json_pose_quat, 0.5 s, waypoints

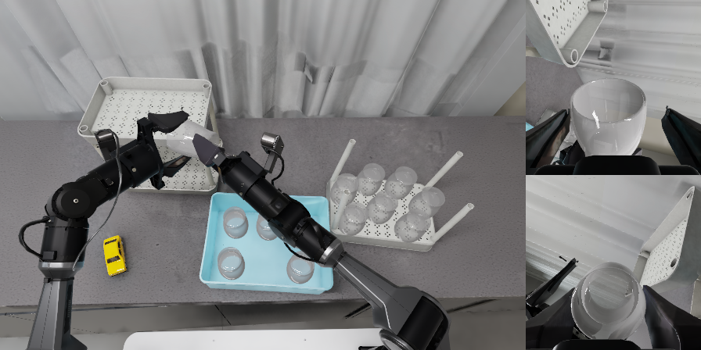R 378 101 353, 69 72 11, 35 -20 -91, 61. L 392 141 362, 76 -60 -25, 24 -9 97, 92. Camera 1 -8 852, 52 -1 -85, -2 -100 0
{"right": {"position": [0.378, 0.101, 0.353], "rotation": [0.623, -0.655, 0.120, -0.411], "gripper": 0.061}, "left": {"position": [0.392, 0.141, 0.362], "rotation": [0.564, 0.697, 0.371, 0.243], "gripper": 0.092}}

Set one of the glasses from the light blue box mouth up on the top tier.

{"right": {"position": [0.378, 0.101, 0.354], "gripper": 0.050}, "left": {"position": [0.397, 0.144, 0.362], "rotation": [0.560, 0.693, 0.375, 0.255], "gripper": 0.061}}
